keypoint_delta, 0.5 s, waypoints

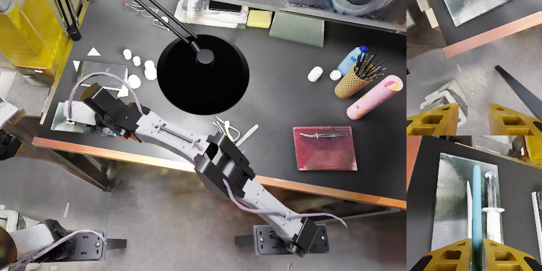R -276 808 347, -66 68 30, 9 -33 94, 8. L -422 704 227, 13 97 22, 88 -1 -48, 23. Camera 873, 6 94 34, 100 -7 0

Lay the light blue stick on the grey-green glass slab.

R487534497507503506505505498 L501500500494501502502501498
